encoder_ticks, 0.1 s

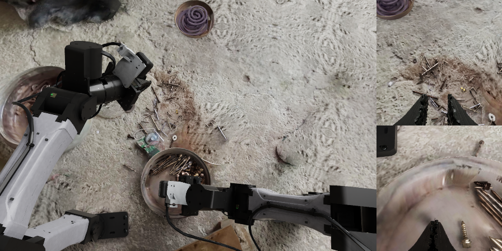R joints 79 95 33 24 -1 0, 76 86 43, 14 78 -62, 98 -17 0, 2. L joints -18 87 69 -32 26 26, 358 115 188, 40 -60 -69, -82 -57 2, 20. Camera 85 27 794, 24 -2 -97, -9 -100 0
2949,3124,2428,2315,2032,2043,2,1845,3033,2832,1683,2348,2349,20

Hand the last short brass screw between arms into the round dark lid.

2949,3124,2428,2316,2032,2044,1,1846,3027,2832,1684,2350,2351,20
